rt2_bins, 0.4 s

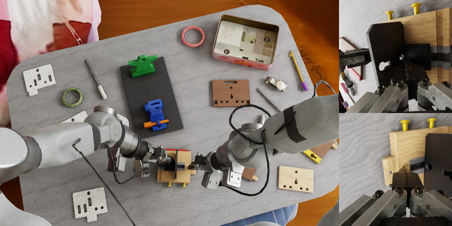R 320 -60 57, 18 45 -88, 33 81 48, 0. L 348 -14 62, -24 -59 -77, 30 71 -64, 0. Camera 106 63 1254, 31 -9 -95, -26 -97 0

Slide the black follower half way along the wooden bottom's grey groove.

0 128 129 129 128 128 128 255 128 128 128 128 128 127 255
